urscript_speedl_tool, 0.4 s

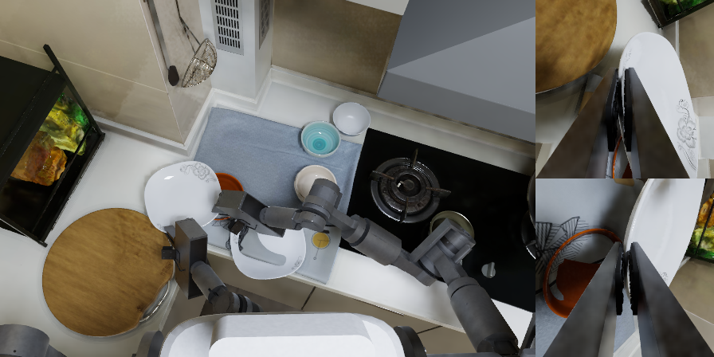R -105 1138 411, -69 65 32, -63 -75 17, 3. L -226 1142 353, -51 54 67, 7 -74 66, 3. Camera 1244, 2 92 40, 100 -2 0

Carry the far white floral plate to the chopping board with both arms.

speedl(in_tool([0.029, 0.022, 0.023, -0.02, 0.10, -0.10]), a=5) # right
rq_move(255) # right
speedl(in_tool([0.036, -0.027, -0.007, 0.04, 0.12, -0.09]), a=5) # left
rq_move(255) # left
